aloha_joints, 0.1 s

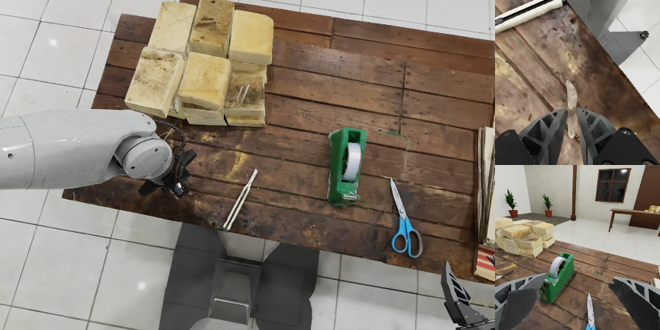R joints -130 -76 162 -126 32 26 71, 260 -396 254, 88 39 -26, 41 -91 3, 79. L joints 143 54 -112 -112 -31 2 -41, 324 187 59, -10 -10 -99, -78 63 2, 10. Camera 247 -2 763, 22 4 -98, 19 -98 0
[2.504, 0.943, -1.953, -1.950, -0.549, 0.026, -0.714, 0.13, -2.268, -1.319, 2.821, -2.192, 0.556, 0.459, 1.246, 1.00]

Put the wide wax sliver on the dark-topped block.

[2.516, 0.968, -2.070, -1.918, -0.769, 0.283, -0.731, 0.09, -2.268, -1.319, 2.821, -2.192, 0.556, 0.459, 1.246, 1.00]
